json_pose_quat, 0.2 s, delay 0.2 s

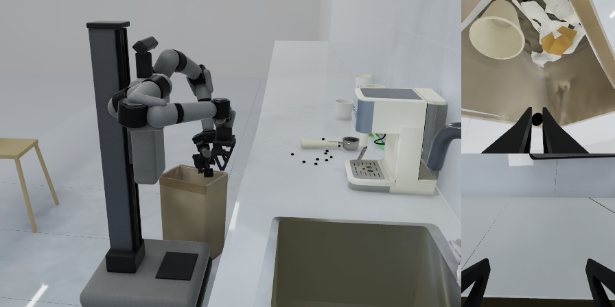R 308 -190 -15, 0 -1 -100, 3 100 -1, 89. L 121 387 -289, -30 39 -87, -89 -45 10, 9. Camera 484 -1691 573, -9 93 -34, 99 10 0
{"right": {"position": [0.308, -0.190, -0.015], "rotation": [0.000, -0.016, -1.000, 0.007], "gripper": 0.089}, "left": {"position": [0.121, 0.387, -0.289], "rotation": [0.087, -0.818, 0.517, 0.236], "gripper": 0.009}}

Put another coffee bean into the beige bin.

{"left": {"position": [0.125, 0.386, -0.290], "rotation": [0.087, -0.821, 0.514, 0.234], "gripper": 0.003}}
